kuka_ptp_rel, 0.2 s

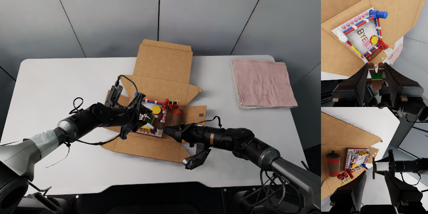R joints 25 77 -26 -81 -36 -67, 224 -63 187, 35 80 -50, -29 59 75, 49. L joints -34 94 -50 -57 23 -38, 289 23 151, 30 -59 -75, 68 -42 60, 41. Camera 6 3 859, 41 -5 -91, -4 -100 3

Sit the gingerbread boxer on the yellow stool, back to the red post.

R: PTP_REL {A1 1.35, A2 3.14, A3 -2.33, A4 0.00, A5 1.02, A6 0.46}
R: GRIP(48.5)
L: PTP_REL {A1 0.02, A2 0.00, A3 0.00, A4 0.00, A5 0.00, A6 0.18}
L: GRIP(27.1)
